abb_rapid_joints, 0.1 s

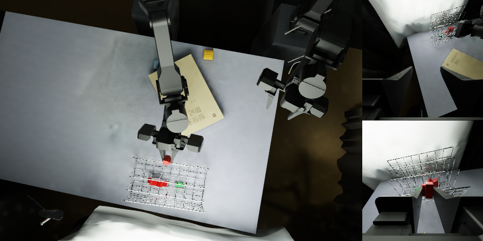R joints 21 111 72 9 15 19, 523 -94 133, 87 6 -49, -2 -99 -16, 17. L joints -12 71 72 -49 1 6, 329 179 244, 64 -15 -75, -29 -96 -5, 60. Camera 460 -75 1239, -5 0 -100, -20 98 1
T_ROB_R: MoveAbsJ [21.3,110.6,71.6,8.8,15.3,19.3], vmax, fine, tool0;
T_ROB_R: g_MoveTo 17.4;
T_ROB_L: MoveAbsJ [-11.6,71.1,71.7,-49.5,1.0,5.7], vmax, fine, tool0;
T_ROB_L: g_MoveTo 60.1;

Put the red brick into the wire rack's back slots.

T_ROB_R: MoveAbsJ [23.0,119.7,74.9,29.4,19.9,7.0], vmax, fine, tool0;
T_ROB_R: g_MoveTo 0.0;
T_ROB_L: g_MoveTo 59.7;
